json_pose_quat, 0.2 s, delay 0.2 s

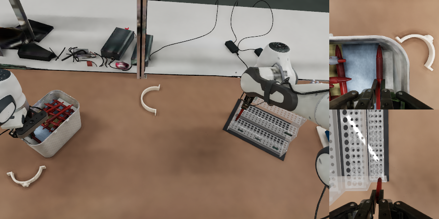R 637 -468 205, -1 -1 -100, -85 52 0, 9. L 513 445 134, -6 5 -100, -82 57 7, 9. Camera -10 -6 1097, 57 -9 -82, -3 -100 9
{"right": {"position": [0.637, -0.468, 0.205], "rotation": [0.007, 0.488, -0.873, 0.003], "gripper": 0.009}, "left": {"position": [0.513, 0.445, 0.134], "rotation": [0.015, 0.461, -0.887, -0.034], "gripper": 0.009}}

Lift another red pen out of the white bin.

{"right": {"position": [0.639, -0.466, 0.197], "rotation": [0.028, 0.489, -0.872, 0.001], "gripper": 0.000}, "left": {"rotation": [0.015, 0.461, -0.887, -0.033], "gripper": 0.000}}
